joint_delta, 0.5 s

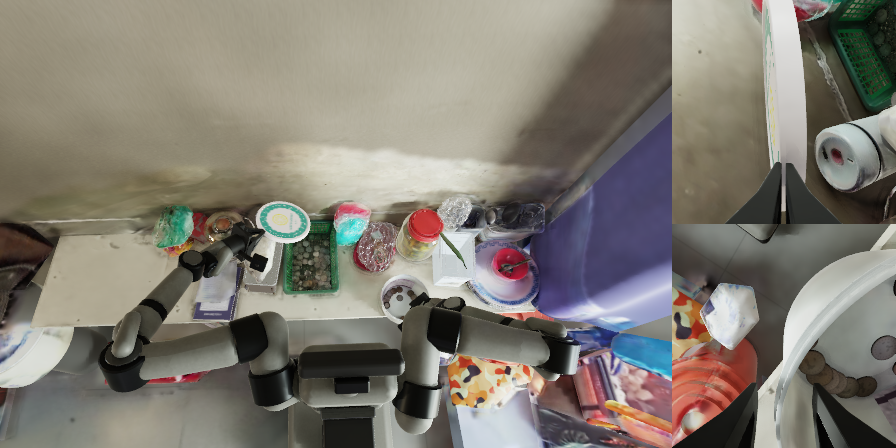R joints -24 100 -69 -137 -40 6 -39, 218 -267 87, 5 7 -100, 82 57 8, 29. L joints -29 104 -38 -129 -19 -24 1, 424 228 332, 62 -61 -50, -36 35 -87, 2. Camera -90 35 1350, 46 -3 -89, -4 -100 1

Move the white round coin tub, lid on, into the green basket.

R501500502500500501501471 L500500500500500500500498
